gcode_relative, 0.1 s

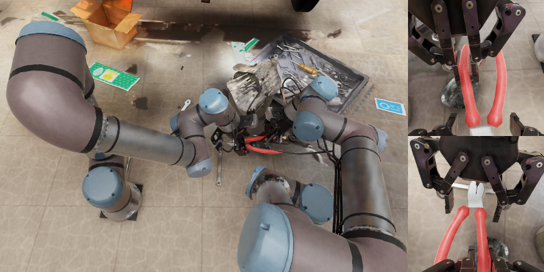R 259 -200 121, -6 34 -94, 99 17 0, 19. L 233 -136 105, 0 -48 -88, -100 1 0, 71. Camera -172 10 935, 46 2 -89, 7 -100 1

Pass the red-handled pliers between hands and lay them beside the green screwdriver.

T1 G91 G1 X0.0 Y0.0 Z0.0 A0.0 B0.0 C0.0 S0.0
T2 G91 G1 X0.0 Y0.3 Z0.1 A0.0 B0.0 C0.0 S30.6
